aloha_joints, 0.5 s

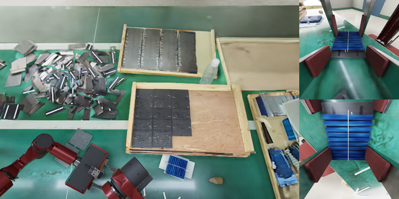R joints 147 -124 -117 -32 6 95 -19, 390 100 21, 0 0 -100, 88 -48 0, 60. L joints -122 -77 143 -43 78 -79 -62, 422 161 17, -42 -78 -46, -88 47 0, 66. Camera 404 8 804, 42 1 -91, 1 -100 -1
[-2.121, -1.340, 2.492, -0.758, 1.363, -1.385, -1.082, 0.72, 2.558, -2.159, -2.046, -0.561, 0.107, 1.652, -0.331, 0.65]

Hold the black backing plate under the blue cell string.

[-2.121, -1.340, 2.492, -0.758, 1.363, -1.385, -1.082, 0.62, 2.578, -2.168, -2.035, -0.516, 0.114, 1.625, -0.330, 0.58]
